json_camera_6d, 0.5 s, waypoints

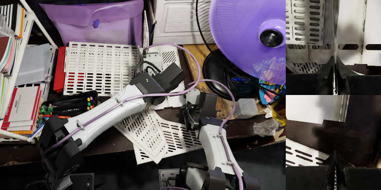R 193 111 822, -9 -8 99, 98 -20 7, 0. L 24 -20 740, -8 -29 95, 99 -10 5, 3. Camera 821, 0 -37 -93
{"right": {"position": [0.193, 0.111, 0.822], "rotation": [-0.194, -0.976, -0.100, 0.977, -0.202, 0.075], "gripper": 0.000}, "left": {"position": [0.024, -0.020, 0.740], "rotation": [-0.079, -0.953, -0.294, 0.994, -0.099, 0.055], "gripper": 0.003}}

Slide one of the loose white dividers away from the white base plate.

{"right": {"position": [0.188, 0.150, 0.814], "rotation": [-0.198, -0.980, -0.025, 0.974, -0.200, 0.104], "gripper": 0.000}, "left": {"position": [0.024, -0.020, 0.740], "rotation": [-0.079, -0.953, -0.294, 0.994, -0.099, 0.055], "gripper": 0.000}}
